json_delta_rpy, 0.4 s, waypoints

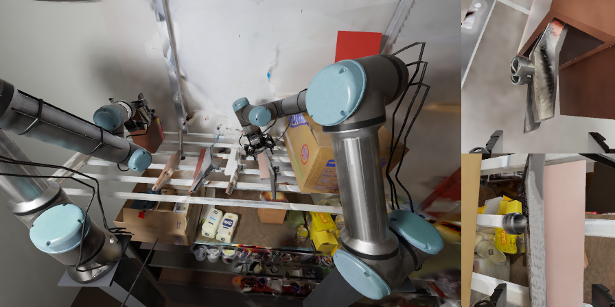R 487 -154 33, -9 -42 -90, -4 91 -42, 88. L 564 473 282, 93 21 -30, -28 94 -22, 87. Camera -253 2 679, 76 2 -65, 2 -100 -1

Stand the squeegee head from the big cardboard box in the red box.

{"right": {"position": {"x": -0.3, "y": 1.3, "z": -16.9}, "rotation": {"roll": 0.5, "pitch": -0.2, "yaw": 0.0}}, "left": {"position": {"x": 0.0, "y": 0.2, "z": -0.1}, "grip": 1.00}}
